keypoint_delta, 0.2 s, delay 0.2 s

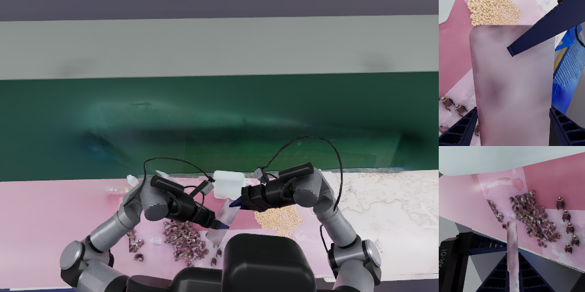R 56 1004 270, -75 66 3, 64 74 -20, 10. L 14 1016 218, 72 69 -6, 57 -64 -52, 76. Camera 1234, 1 89 45, 100 -1 0

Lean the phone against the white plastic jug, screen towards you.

R500500500505505498491490502 L500499500515483485485518514
